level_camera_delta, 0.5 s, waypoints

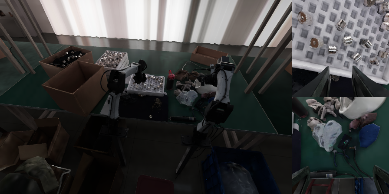R 443 613 715, 6 88 48, 99 0 -13, 98. L -36 791 949, 14 92 36, 95 -23 22, 36. Camera 918, 0 72 70, 100 0 0

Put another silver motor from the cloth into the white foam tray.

R500500500500500500500 L479562448508539528501
